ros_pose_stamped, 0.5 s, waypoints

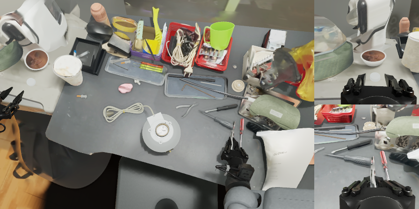R 347 -224 -5, 71 -11 -70, -15 -99 0, 15. L 478 605 69, 87 -23 -44, -26 -97 -1, 47. Camera 230 60 1003, 23 1 -97, 5 -100 0
right_pose: {position: {x: 0.3470, y: -0.2240, z: -0.0047}, orientation: {x: 0.920, y: -0.069, z: 0.386, w: 0.028}}
right_gripper: {position: 0.0149}
left_pose: {position: {x: 0.4780, y: 0.6055, z: 0.0686}, orientation: {x: 0.840, y: -0.113, z: 0.527, w: 0.068}}
left_gripper: {position: 0.0472}

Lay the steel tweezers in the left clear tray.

right_pose: {position: {x: 0.3429, y: -0.2345, z: 0.0153}, orientation: {x: 0.922, y: -0.070, z: 0.381, w: 0.028}}
right_gripper: {position: 0.0000}
left_pose: {position: {x: 0.4772, y: 0.6044, z: 0.0670}, orientation: {x: 0.840, y: -0.113, z: 0.527, w: 0.069}}
left_gripper: {position: 0.0482}
